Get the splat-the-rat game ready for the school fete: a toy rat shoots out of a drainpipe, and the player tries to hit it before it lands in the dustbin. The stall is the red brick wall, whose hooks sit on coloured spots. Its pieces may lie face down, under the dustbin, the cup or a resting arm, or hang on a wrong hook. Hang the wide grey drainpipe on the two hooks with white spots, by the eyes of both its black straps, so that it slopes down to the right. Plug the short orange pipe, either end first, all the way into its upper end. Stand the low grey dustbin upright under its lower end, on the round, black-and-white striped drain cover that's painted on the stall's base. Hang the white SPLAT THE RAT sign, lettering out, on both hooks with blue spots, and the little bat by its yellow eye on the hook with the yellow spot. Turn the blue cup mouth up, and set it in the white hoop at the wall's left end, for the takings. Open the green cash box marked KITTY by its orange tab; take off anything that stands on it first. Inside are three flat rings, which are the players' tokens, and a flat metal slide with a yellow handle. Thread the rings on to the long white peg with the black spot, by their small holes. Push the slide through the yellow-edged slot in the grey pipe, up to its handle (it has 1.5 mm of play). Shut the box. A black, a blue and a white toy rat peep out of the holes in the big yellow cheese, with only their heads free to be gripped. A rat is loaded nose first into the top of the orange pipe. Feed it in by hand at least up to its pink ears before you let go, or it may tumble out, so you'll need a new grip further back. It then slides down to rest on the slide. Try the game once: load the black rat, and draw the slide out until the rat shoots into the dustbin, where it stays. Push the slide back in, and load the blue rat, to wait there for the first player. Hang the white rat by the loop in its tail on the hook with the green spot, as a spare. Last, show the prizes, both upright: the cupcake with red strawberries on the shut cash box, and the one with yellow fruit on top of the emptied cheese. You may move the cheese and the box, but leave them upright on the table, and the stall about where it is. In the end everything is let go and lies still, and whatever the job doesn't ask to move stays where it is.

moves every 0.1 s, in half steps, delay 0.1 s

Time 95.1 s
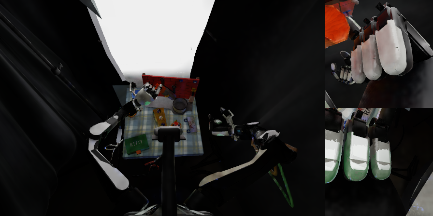C562 R577726364506539592572435523058 L494709398582537544549415480039

hold
L500504500
L500502500
L502500501500500504490
L503498499501502509490
L503498499500502511490
L502498501498500510490
L502494501499500508490
L502494501501502509490
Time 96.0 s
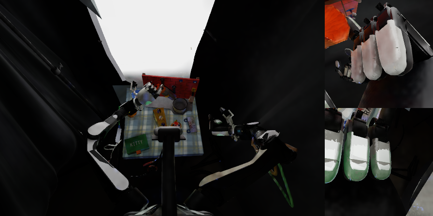C562 R577726364506539592572435523059 L495709398579543543555419480039

L502494501501502507490
L504500502
L506504500
L504504500
L507504499
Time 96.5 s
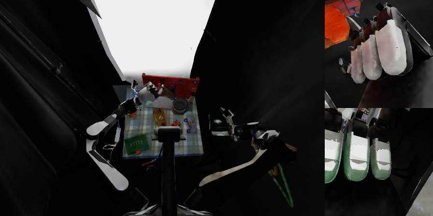C562 R577726364506539592572435523059 L496710398578547543558421480039

L507504499
L509504499
L510506498
L512508496
L512508496
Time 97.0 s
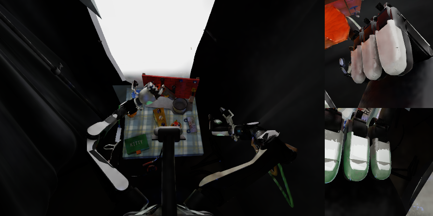C562 R577726364506539592572435523059 L496710398578546543558421479039

L512506498
L512506498
L512506498
L512506498
L509506499
L509506499
L509506499
L509506499
L509506499498500499523
L509506499498500499523
L509506499498500499520
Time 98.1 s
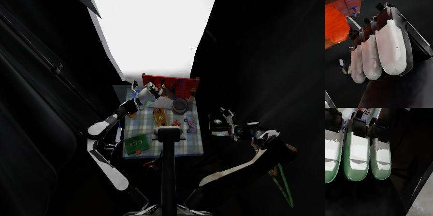C562 R577726364506539592572435523059 L497710398578545544558421479042

L505502498498500499512
L496498498500500500508
L496496500500500500506
L493496501501500498506
L496498500501500498505
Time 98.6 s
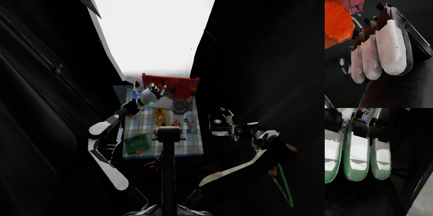C562 R577726364506539592572435523059 L499712397578546542558421480051

L500500500500500500505
L500502500500500500505
L500500500500500500505
L500500500500500500505
hold
L492494494
L480488490
L461480480
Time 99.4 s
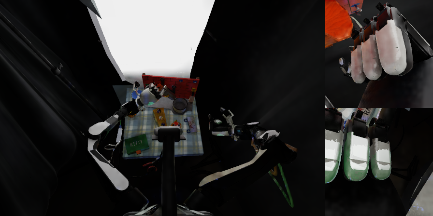C562 R577726364506539592572435523059 L498711397578546542557421479052

L447474472499498502500
L446488454499494508500
L446504441497492512500
L459514442495494513500
L468520441495494513500
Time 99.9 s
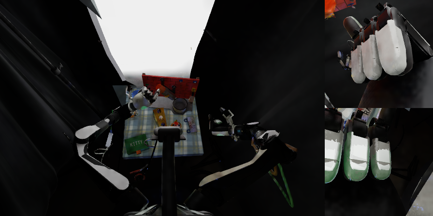C562 R577726364506539592572435523059 L487710386574551544563424483052

L471526438495492513500
L474534431494494515500
L483522452494496508500
L483520452494496508496
L482526445495494511500
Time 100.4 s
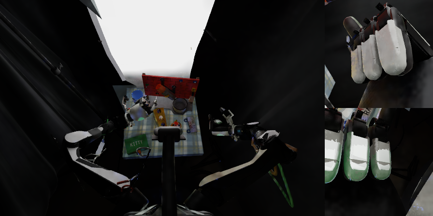C562 R577726364506539592572435523059 L483715374567558546569429488052

L479536431494496515500
L488526452494498508500
L487524453494496508500
L483526446495494511500
L483536430492494514500
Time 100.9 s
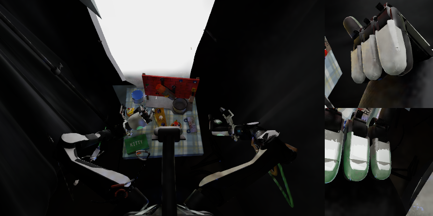C562 R577726364506539592572435523059 L479722363560565547576435493052

L490524451494498510500
L490522451494498508500
L484526444495494511500
L483536430492494514500
L493524449492498510500
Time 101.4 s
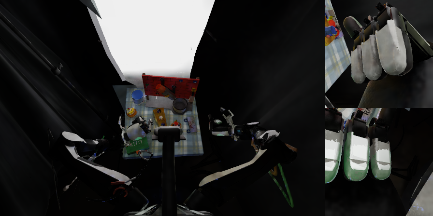C562 R577726364506539592572435523059 L475729349550572548583444499052

L492524451492496510495
L486526445495494513495
L485538431489494515500
L493524449492498508500
L493524449492496508500
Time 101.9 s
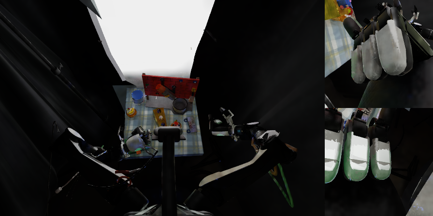C562 R577726364506539592572435523059 L472736336540580545588453504049

L489528443493494512500
L487538427488494514500
L493526448491496507500
L494526452492494508500
L490524455494494510500
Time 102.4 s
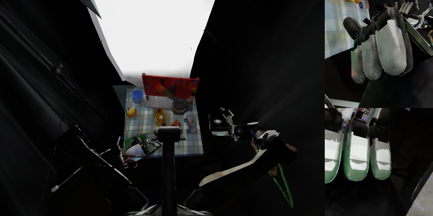C562 R577726364506539592572435523059 L468742324530585544592462510049

L491530449489494511500
L494524456492496510500
L497520466493496506500
L499512480
L498510484497498503500
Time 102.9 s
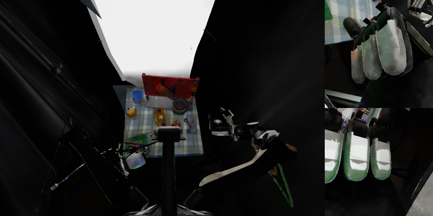C562 R577726364506539592572435523059 L466747316522588541594470515049

L497510486498498506500
L498512484498496506500
L498512484496496505500
L498512484496498505500
L497510486
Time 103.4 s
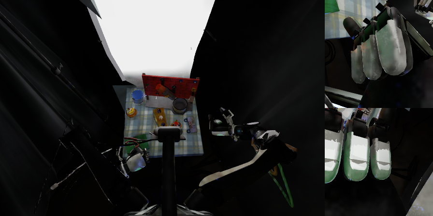C562 R577726364506539592572435523059 L465750313517590541595474517049

L498510488497498503500
L499506491
L502502496
hold
hold
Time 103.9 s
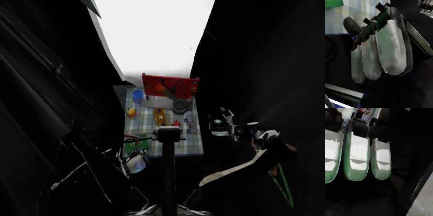C562 R577726364506539592572435523059 L465751311515591539595476518049

hold
L497512503
L492522508503500499500
L492526510
L495520507
L498514506
L500514504
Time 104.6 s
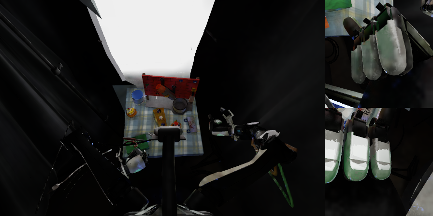C562 R577726364506539592572435523059 L464755312515590540595476518049

L500516506
L500518504
L500518506
L498512504
L498506504500498500460
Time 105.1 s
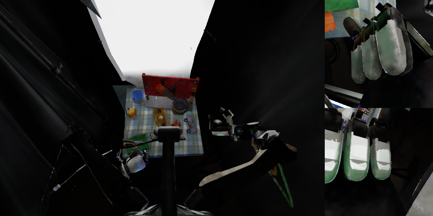C562 R577726364506539592572435523059 L464758313516590540595475518049

L498502504500498500460
L501502503500500500466
L501500503502500501478
L501500503502500501478
L499500502500500500478
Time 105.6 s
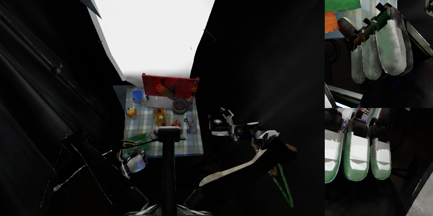C562 R577726364506539592572435523059 L464759313515591540595476519026

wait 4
L501492503493502497506
L500482504485502494500
L499470508473500491500
L497462514467500491500
L495460517467502491500
L492460520470502494500
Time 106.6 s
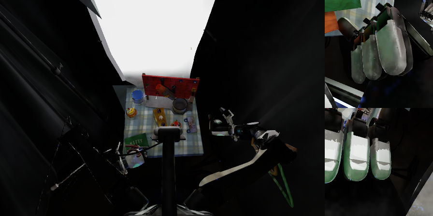C562 R577726364506539592572435523059 L463755314522595520593473524026

L490464524472502495500
L489464526474502496500
L487468525476502496500
L487470525476504495500
L487472525476504495500
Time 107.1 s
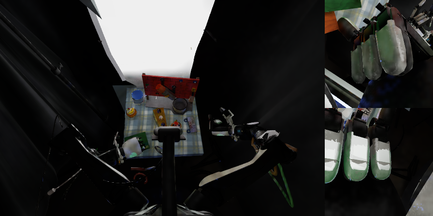C562 R577726364506539592572435523059 L463748318530595492591474532026

L489476526476504495500
L489478528478502495500
L489480528478502495500
L489482528476502495500
L490484528476502495500
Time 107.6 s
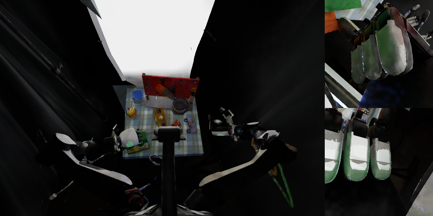C562 R577726364506539592572435523059 L461743323537587468590476538026

L490488530476502495500
L489488532476502495500
L488490534475502492500
L487492536473502491500
L488494539469502492500
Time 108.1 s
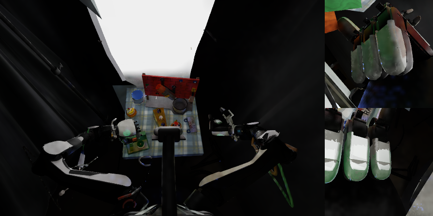C562 R577726364506539592572435523059 L459739329542573447588481543026

L487496542469502492500
L489500543467502491500
L489504543465502490500
L489508543465502490500
L489510543466502488500
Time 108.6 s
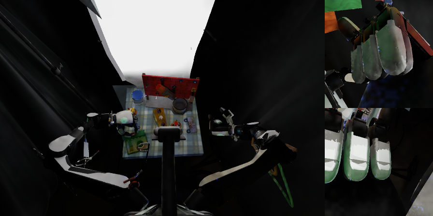C562 R577726364506539592572435523059 L456737338548546425586488549026

L490514539466502488500
L492518536469504492500
L496518526479504493500
L498516521484502496500
L498516516484502496500
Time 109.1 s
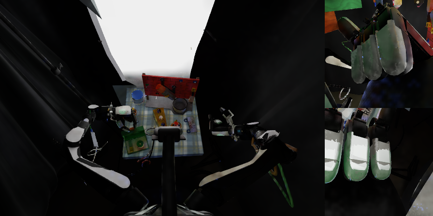C562 R577726364506539592572435523059 L454738345550524417586494550026

L495516517484500496500
L494516515486500497500
L496514509492502499500
L496516509490502498500
L497516512486500497500
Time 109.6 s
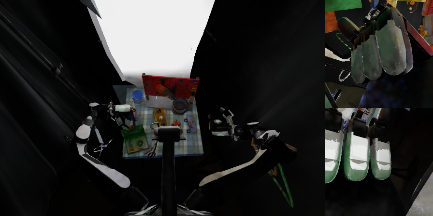C562 R577726364506539592572435523059 L453739348551512415586496551026

L500514506492500499500
L500512500
L500510500
L501510498
L501510498
L501508498
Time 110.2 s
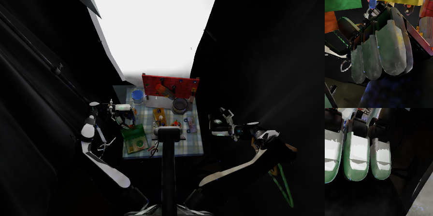C562 R577726364506539592572435523059 L452740350551507414586497551026

L503508499
L503508499
L501506498
L500506500
L500506500499500502525
L500506500499500502525
L502504496497502501518
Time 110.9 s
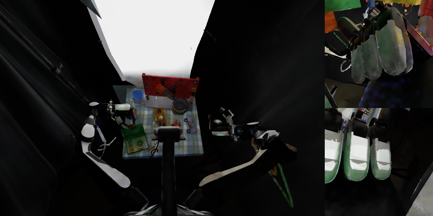C562 R577726364506539592572435523059 L452741351553508415585496553030

L498502488496504500512
L498500490497504501508
L498498495497502501506
L499496497498502499506
L500496500501500498505
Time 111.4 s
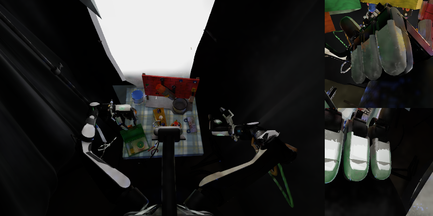C562 R577726364506539592572435523059 L452742350551507414586499551040

L501496503501498498505
L501496503501498498505
L501496503500500500505
L501496503500500500505
L501496503500500500505
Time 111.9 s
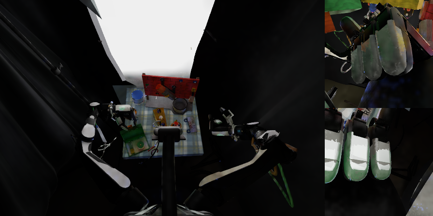C562 R577726364506539592572435523059 L452742350551508414586498551040

L499496502501498498505
L499498502501498498505
hold
hold
hold
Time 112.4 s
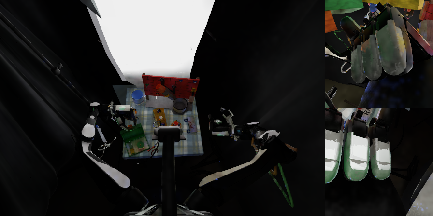C562 R577726364506539592572435523059 L452742350551507414586498551041

R519512497 L499486502
R537522494498498499500 L499474502
R555538486 L505458504504500502500
R560546481497500501500 L510450508510500502500
R540536486 L531458513524500504505
R519524491496502500500 L550472516534500506505
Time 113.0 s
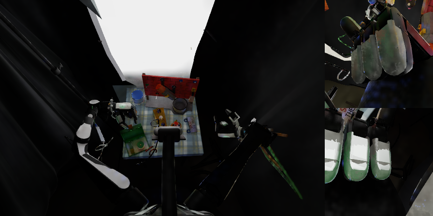C562 R586730362505537593571434523059 L454735351550512414586497550041

R502508496 L566482514534500506507
L575486513533500505507
L555490508523500503506
L555490508524502504508
L562494513530502506507
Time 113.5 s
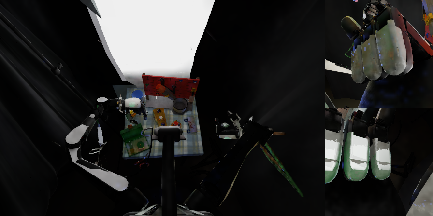C562 R588732361506538592572434523059 L469733354549536420587488548043

L555492514524500504507
L562490508523500501508
L568496513528500505507
L562494508523502503506
L566494508524502504507
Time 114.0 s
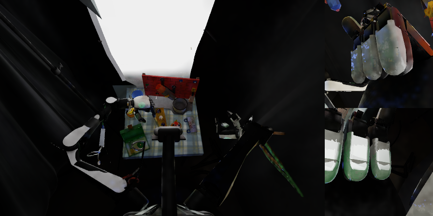C562 R588732361506538592572434523059 L482732358547556431588482545047

L572496510528502505507
L564496507524502505506
L570496503524502505508
R502500501 L574500509528502505507
L565498505523502503507
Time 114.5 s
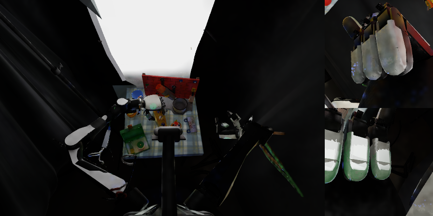C562 R588732361506538592572434523059 L496732362543572446589477540050

L570502498522502505508
L575506503529502508507
L565506501523502507506
L570510492521504507506
L575514496527502509506
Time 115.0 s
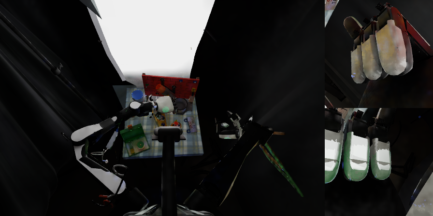C562 R588732361506538592572434523059 L511733364538585463591474534053

L562514495520502508505
R500500500500502500500 L569518485520504508505
L572526488525504513505
L561524488518502509505
L567526484519506512505
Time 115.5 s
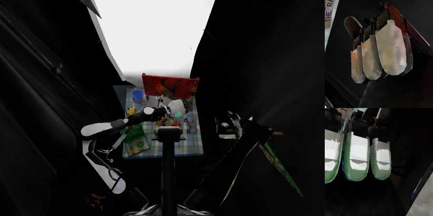C562 R588732362506538592572435522059 L525737365529594483593476528055

L571532484522504515500
L558530489521502513500
L561534482520506515500
L560536486520506519500
R502500501 L549536486513502516500
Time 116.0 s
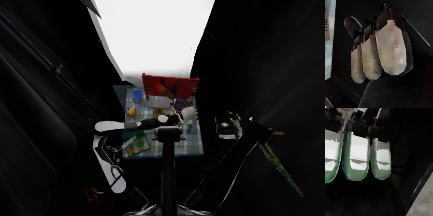C562 R588732361506538592572435522059 L538743364517599503597483520055

L544536477504500512500
L537532485510502513500
L530528491510502513500
L525524493508502512500
L520520493505500509500
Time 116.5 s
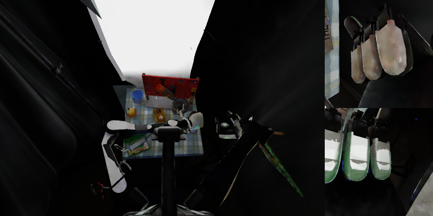C562 R588732361506538592572435522059 L545750362505599512598493517055

L513514495
L508512497502500505500
L507512499504502506500
L507516499504500506500
L508518497503500508500
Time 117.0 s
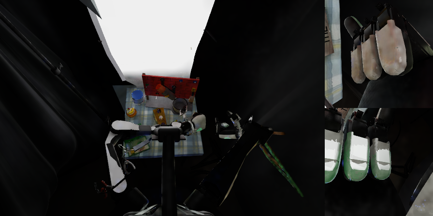C562 R588732361506538592572435522059 L548753361500599516599497517055

L507516499503500508500
L505510498
L503506497
hold
hold
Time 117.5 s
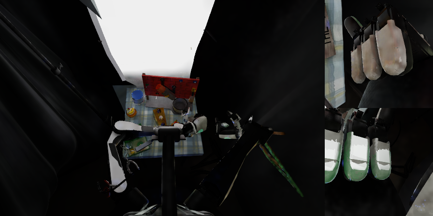C562 R588732361506538592572435522059 L549755361497598518599500517055

hold
L498518504
L498530506
L498534506
L498528504
L501520503
L501516503
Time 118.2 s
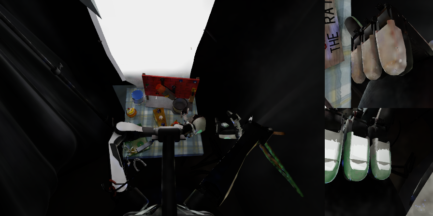C562 R588732361506538592572435522059 L548761362496598517598501517055

L501516503
L501516503
L501516503
L500512500501502498484
L498510499498500499484
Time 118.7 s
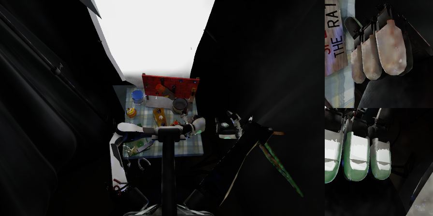C562 R588732361506538592572435522059 L549764363497598518599500517055

L496510498499500502460
L496510498497500501460
L498508499498500499465
L496508498500500500465
L496506498499500502465
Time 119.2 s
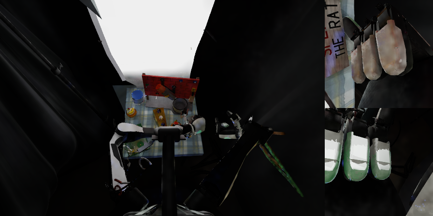C562 R588732361506538592572435522059 L549764363498598519599499516039

L497506497
L497506497
L497506497
L497506497
L499506497
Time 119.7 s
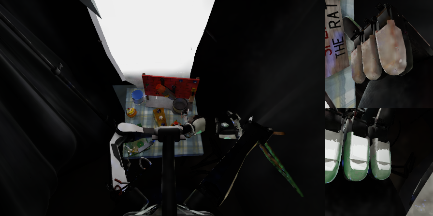C562 R588732361506538592572435522059 L549764363497598519599500516039

L499504497
L499504497
L496504498
L499504497
R501500498503500499500 L499490497
R501502498 L499476497
L501452498497498497490
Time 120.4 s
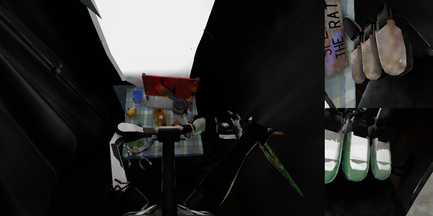C562 R588732362507537593572434522059 L549764363497598518599501516039

L503430503500496496490
L506424511496488490490
L510424517492482484490
L507434520491480481490
L504442521488478482490
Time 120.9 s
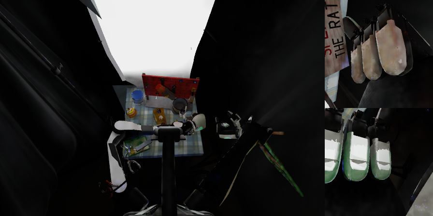C562 R588732362507537593572434521059 L548756361502600503596497528039

L503446523488476482490
L505444526489476480490
L505448526489476480490
L502448527489476480490
L502448527489476480490
